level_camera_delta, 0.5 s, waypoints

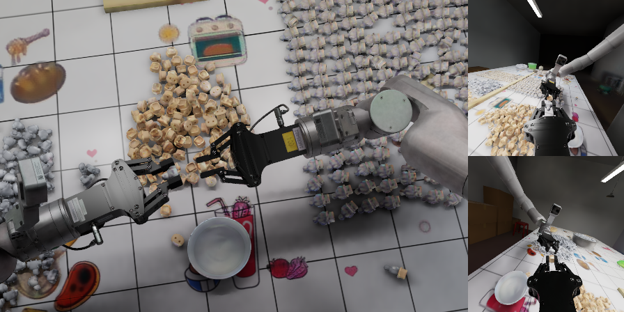R -36 745 242, -95 -4 -31, -28 -28 92, 13. L -88 738 227, 91 -1 42, 41 -14 -90, 20. Camera 894, 0 95 33, 100 0 0

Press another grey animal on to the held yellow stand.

R500500500500500500487 L525501504499494500480
